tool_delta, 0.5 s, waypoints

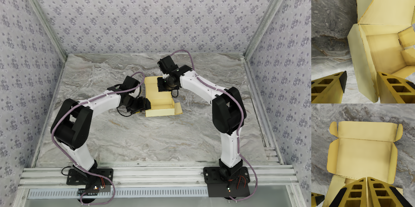R 41 830 600, -24 89 40, 96 17 20, 0. L -58 882 500, 48 86 19, 87 -50 3, 42. Camera 942, 0 86 52, 100 0 0

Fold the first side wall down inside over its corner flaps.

R499500500500500500500 L491494506501510499501
